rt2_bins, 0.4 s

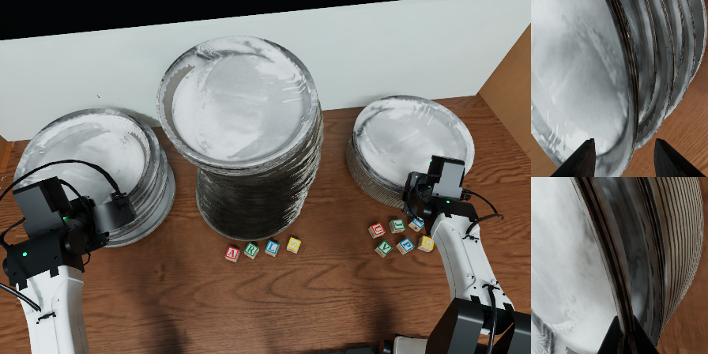R 379 -378 147, 58 -19 -79, -75 25 -61, 4. L 338 364 269, 55 22 -80, -77 -24 -60, 36. Camera 54 11 912, 46 -3 -89, -10 -99 -2

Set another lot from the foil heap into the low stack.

0 128 129 128 128 128 127 201 140 133 111 128 128 128 154
